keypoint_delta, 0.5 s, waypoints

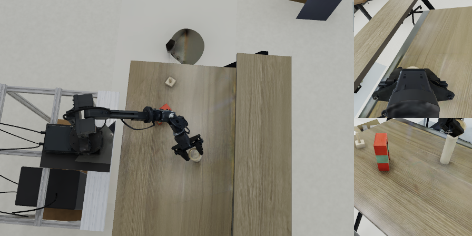R 53 1191 179, 49 59 -64, -87 33 -36, 39. Camera 1323, 0 97 24, 100 0 0

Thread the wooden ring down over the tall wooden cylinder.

R506513503491500494511486495
